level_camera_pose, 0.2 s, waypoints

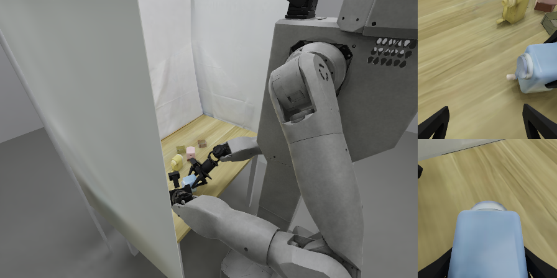R -89 755 719, -71 58 -40, -48 0 88, 54. L -146 712 611, -30 61 73, 92 0 38, 73. Base. Head 0 64. Camera 826, 0 57 83, 100 0 0
R478689430429558460452500588054 L463678403470561573592500538073 B500500500 E500500

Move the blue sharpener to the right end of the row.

R477686430428558461452500588043 L463678403470561574593499538073
